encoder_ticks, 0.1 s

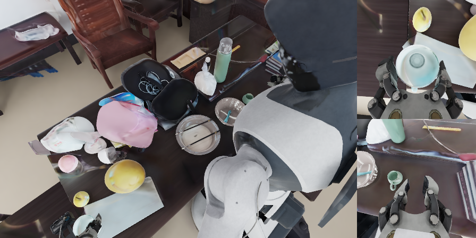R joints -154 -60 135 -114 -47 -29 1, 230 -480 133, 86 14 -50, 17 -99 0, 35. L joints -44 34 47 -79 26 -30 -33, 256 683 114, 58 4 -82, 6 -100 0, 101. Camera 15 410 982, 38 -33 -87, -65 -76 0
301,1361,3584,752,1515,1718,2061,35,1546,2434,2583,1149,2341,1705,1671,101

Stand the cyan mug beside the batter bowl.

301,1361,3584,752,1515,1718,2061,35,1607,2483,2522,1064,2360,1676,1659,72
